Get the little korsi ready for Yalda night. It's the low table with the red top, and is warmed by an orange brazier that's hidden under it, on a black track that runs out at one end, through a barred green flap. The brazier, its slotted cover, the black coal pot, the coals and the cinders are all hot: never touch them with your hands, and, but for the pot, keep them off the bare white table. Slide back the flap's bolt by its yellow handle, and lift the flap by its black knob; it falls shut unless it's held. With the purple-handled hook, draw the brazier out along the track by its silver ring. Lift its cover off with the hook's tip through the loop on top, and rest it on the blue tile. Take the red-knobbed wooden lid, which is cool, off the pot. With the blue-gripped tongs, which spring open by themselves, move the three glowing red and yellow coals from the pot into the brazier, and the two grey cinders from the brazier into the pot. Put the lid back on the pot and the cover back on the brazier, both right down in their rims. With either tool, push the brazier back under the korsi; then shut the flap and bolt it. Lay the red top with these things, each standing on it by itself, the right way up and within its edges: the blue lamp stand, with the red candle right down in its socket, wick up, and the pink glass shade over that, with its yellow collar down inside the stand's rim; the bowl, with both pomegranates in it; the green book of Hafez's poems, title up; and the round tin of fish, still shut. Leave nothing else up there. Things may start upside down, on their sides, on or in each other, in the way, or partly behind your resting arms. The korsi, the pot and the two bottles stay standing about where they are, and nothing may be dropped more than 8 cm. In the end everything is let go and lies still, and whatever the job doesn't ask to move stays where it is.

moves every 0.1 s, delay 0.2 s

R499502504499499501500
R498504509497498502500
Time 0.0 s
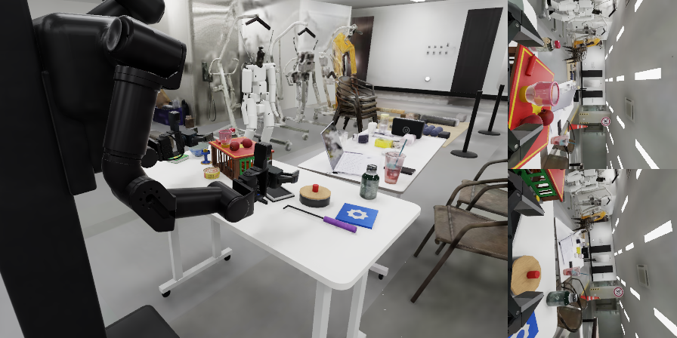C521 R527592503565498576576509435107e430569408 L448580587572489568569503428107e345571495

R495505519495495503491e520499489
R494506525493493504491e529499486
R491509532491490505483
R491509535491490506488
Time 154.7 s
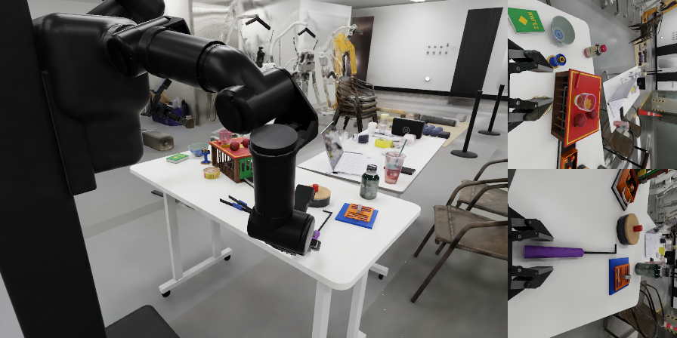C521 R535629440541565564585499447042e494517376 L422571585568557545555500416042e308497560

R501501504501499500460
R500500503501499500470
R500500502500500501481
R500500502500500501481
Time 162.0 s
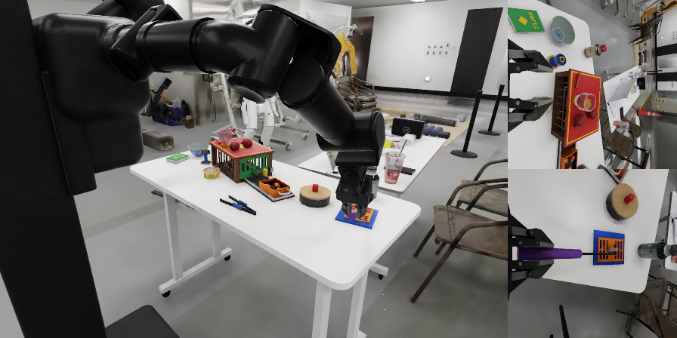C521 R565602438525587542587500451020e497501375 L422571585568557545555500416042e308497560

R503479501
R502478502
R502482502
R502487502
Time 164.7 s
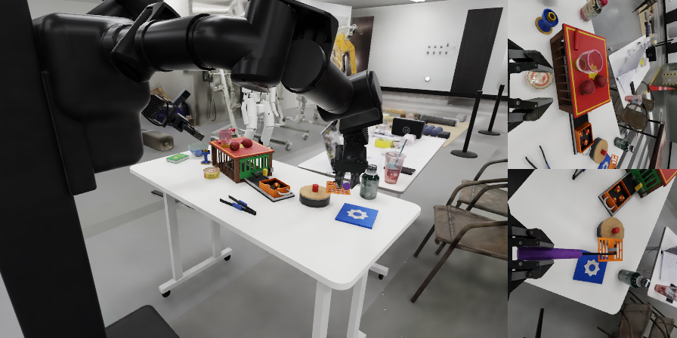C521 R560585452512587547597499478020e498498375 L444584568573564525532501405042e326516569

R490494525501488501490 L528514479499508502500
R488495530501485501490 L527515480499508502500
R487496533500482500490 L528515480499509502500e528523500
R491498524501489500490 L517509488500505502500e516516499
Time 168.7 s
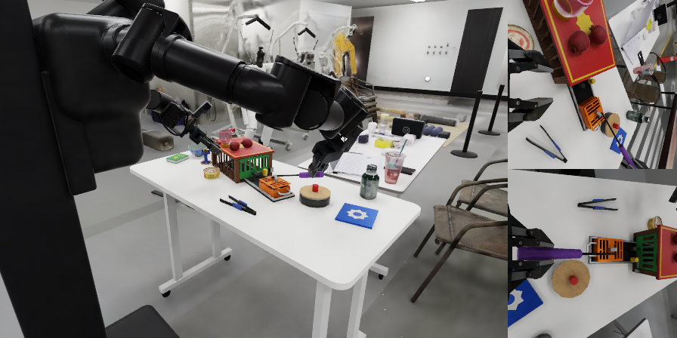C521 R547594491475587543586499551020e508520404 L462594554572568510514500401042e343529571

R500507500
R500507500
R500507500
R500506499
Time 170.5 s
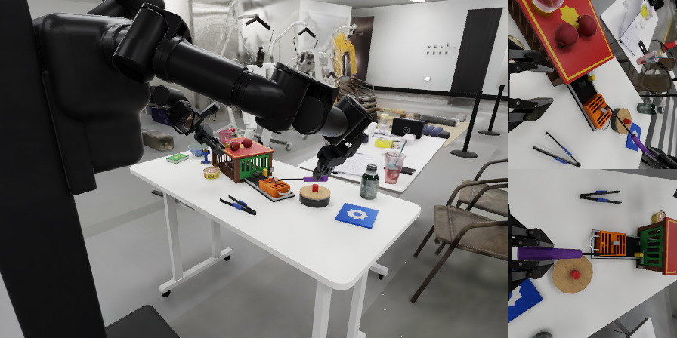C521 R554598494475587543586499551020e509523412 L469595555565576509492518402042e357527573

R508482500503500497490 L521498502512513508500
R505484492505500494490 L521497502512514508500
R502493478507500490490 L521498501512514508500
R500501470509500488490 L521498502512513508500
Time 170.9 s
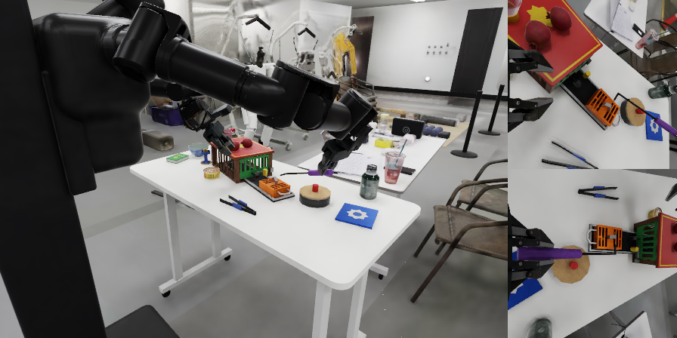C521 R557592494481586547586491551020e508521408 L477595555557581510471532410042e372523574

R497509462509499487490 L520499501512513508500
R497513461509499486490 L519498502511513508500
R496510472505500492490 L512498502507508505500
R496511471505500492490 L512498503508508505500
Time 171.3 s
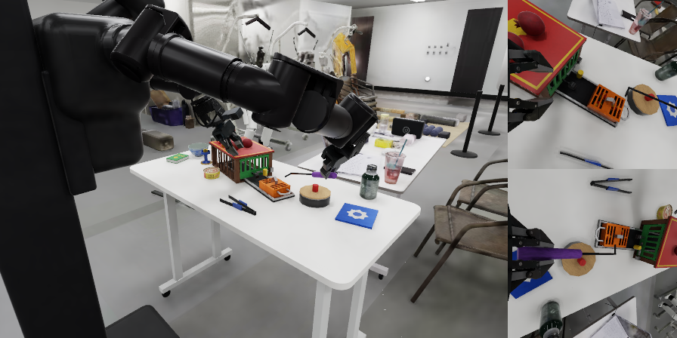C521 R557595482497581559581468549020e505517393 L484594555550585514452541422042e386517572

R497510470509499487490 L514501502510511507500
R497512470505500491490 L513499500508508505500
R495512471505500492490 L511503502507507505500
R496510470509499488490 L513508502509510507500
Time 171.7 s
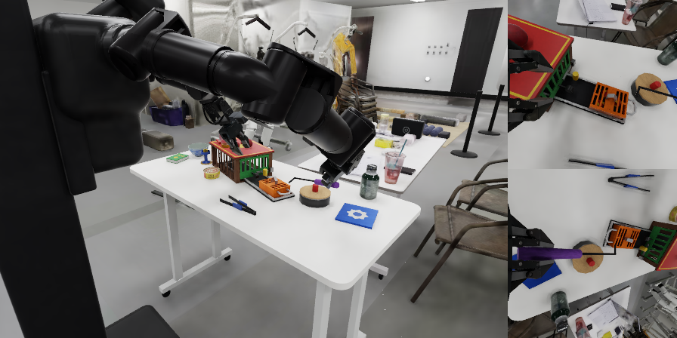C521 R556598473508574567575451544020e501513384 L489595556546587518440545434042e395512569

R497512471505499492490 L511506500507508505500
R498514474503500493490 L509516501505506504500e514505490
R499511479506500491490 L509527502505506504500e514513488
R497512479503500495490 L504526497504505504500
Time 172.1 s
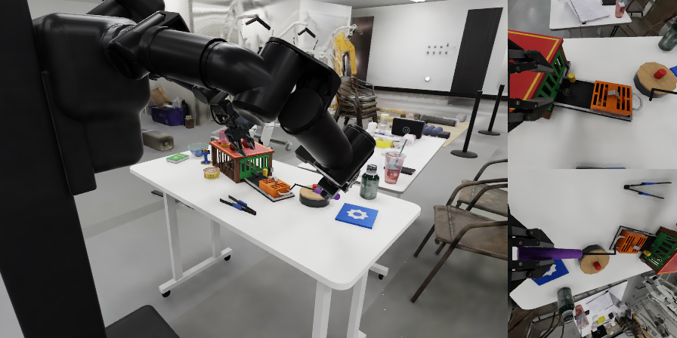C521 R555601464518564575566436539020e499512380 L494599557542588522430547446042e403511565

R499510487501500498490 L502522498502503503500
R501506493502500497490 L503519500501502501500
R500507495 L501519499501502501500
R499506496 L500516498
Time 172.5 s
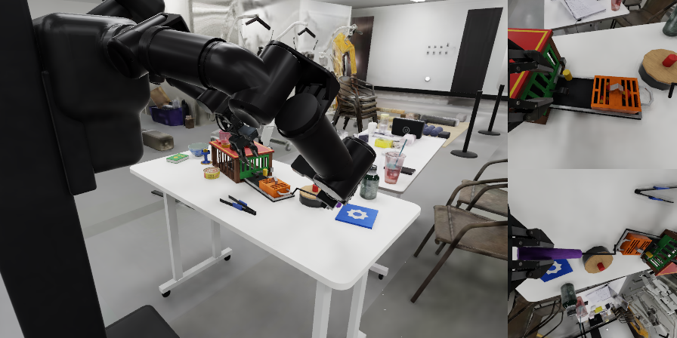C521 R554605459521561576563432538020e498513379 L496607557540588523427547451042e406514562

R500504497501500499490 L501513498501501501500
R500503498 L500510499
R499504498 L500508498e499511497
R500503500 L501508499500501501500e498511498
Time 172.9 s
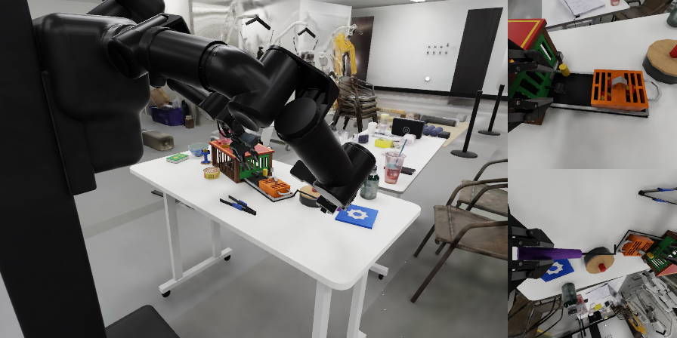C521 R554607458521560577562431537020e498514379 L496611556540589524426547452042e407517560

R500503500 L499510498
R500503500 L501508499500501500500
R500502500 L501506498
L500504499
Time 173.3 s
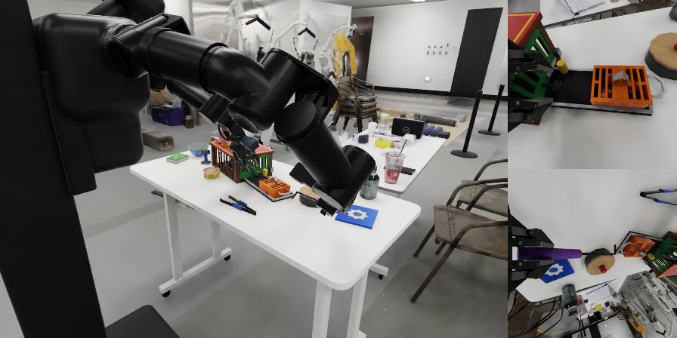C521 R554608458521560577562431537020e498515380 L496614557540589524425546453042e407520559

L500502499
hold
hold
hold
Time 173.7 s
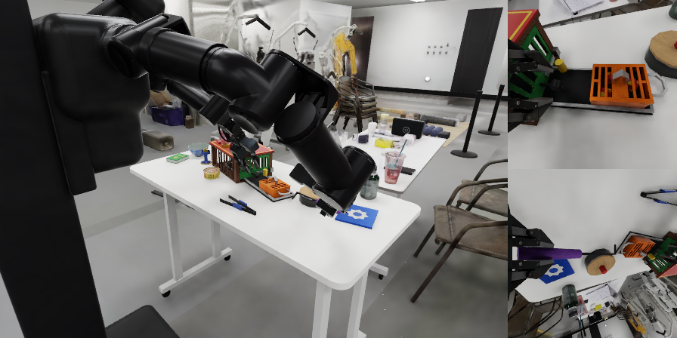C521 R554608458521560577562431537020e498516380 L496615557540589524425546454042e407521558

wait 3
L502504501
L503508502
L504514504
L505516505
L504516505
L502509503
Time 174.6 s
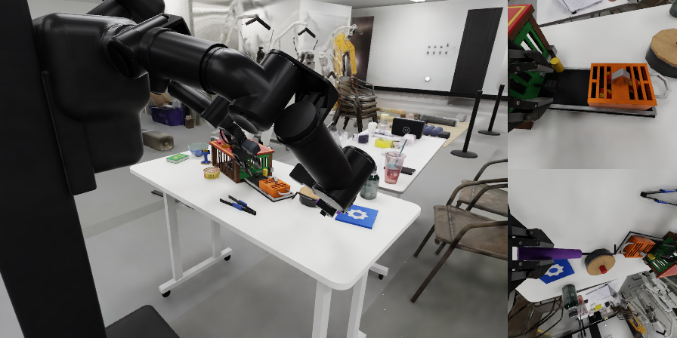C521 R554608458521560577562431537020e498516380 L499619558540588524425547454042e408523557

L501507502e499511495
L503507502e499512494
L502509500
L502507501
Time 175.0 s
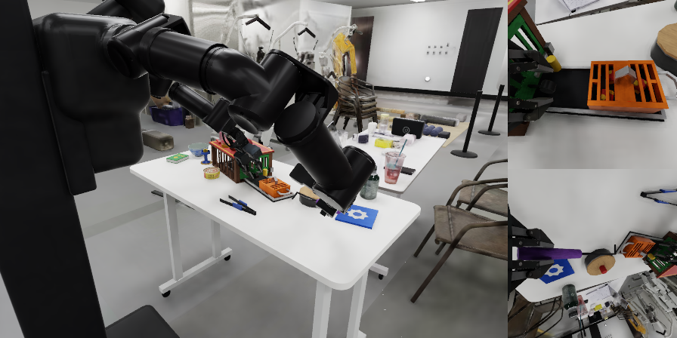C521 R554608458521560577562431537020e498516380 L500623559540588524424547454042e409526554

L503505501
L502506501
L502506501
L501504501500500501494
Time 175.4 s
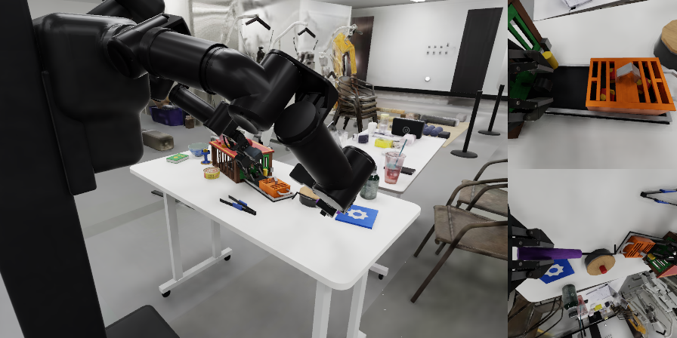C521 R554608458521560577562431537020e498516380 L501625560540588524425547454042e409528552

L500502501500500501494e498506498
L500500500500500500488e497505499
L498501499499499500488
L498500500500499500488
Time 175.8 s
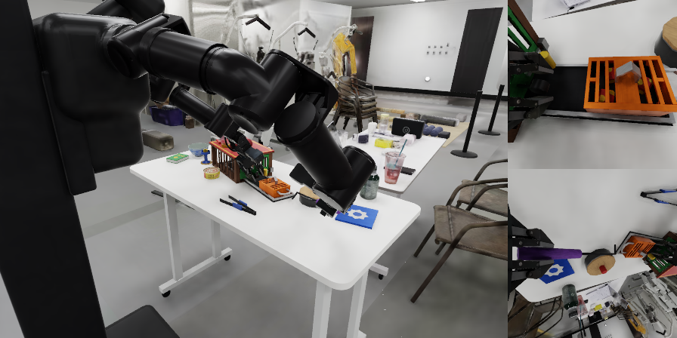C521 R554608458521560577562431537020e498516380 L501626560540589524424546455032e410530551

L499500501500499500488
L500500501500500500488
L499500501499500500488
L499500501500500500494
